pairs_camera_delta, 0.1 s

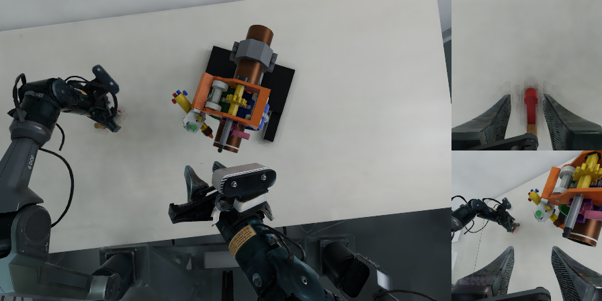R -37 36 397, -49 -57 66, 84 -10 54, 50. L -333 -119 665, 6 -5 100, 68 74 0, 44. Camera 696, -1 -2 -100

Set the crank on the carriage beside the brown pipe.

R: position x=+0 y=+0 z=+0 rotation rx=+0.1 ry=+0.0 rz=+0.0 grip=+1 | L: position x=+3 y=+4 z=+11 rotation rx=-0.8 ry=+0.1 rz=-0.5 grip=+1
